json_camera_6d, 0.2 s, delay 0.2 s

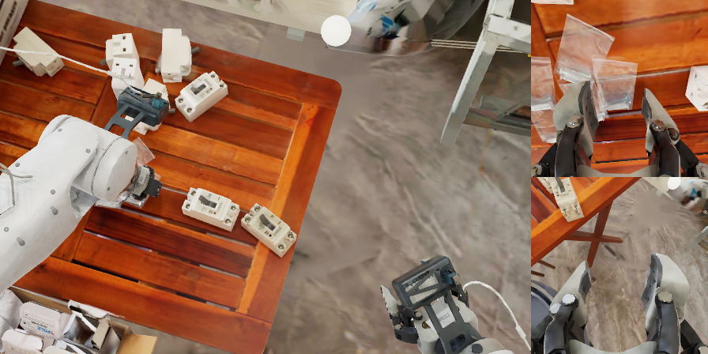R 182 138 999, -40 -52 75, 88 -45 16, 53. L -189 7 1145, 10 12 99, 92 37 -14, 46. Camera 1104, 0 -34 -94
{"right": {"position": [0.182, 0.138, 0.999], "rotation": [-0.252, -0.725, -0.642, 0.880, -0.447, 0.160], "gripper": 0.053}, "left": {"position": [-0.189, 0.007, 1.145], "rotation": [0.386, -0.920, 0.075, 0.917, 0.373, -0.138], "gripper": 0.046}}

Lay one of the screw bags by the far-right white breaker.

{"right": {"position": [0.182, 0.138, 0.999], "rotation": [-0.251, -0.724, -0.642, 0.880, -0.448, 0.161], "gripper": 0.054}, "left": {"position": [-0.190, 0.012, 1.159], "rotation": [0.385, -0.920, 0.075, 0.918, 0.373, -0.135], "gripper": 0.045}}
